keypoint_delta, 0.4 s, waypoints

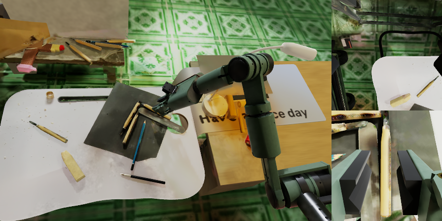R 83 644 394, -42 88 22, 46 0 89, 23. L -530 376 71, 1 100 1, -15 -1 99, 75. Camera 703, 14 86 50, 99 -16 0

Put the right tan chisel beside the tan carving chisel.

R498533504496500498500499506
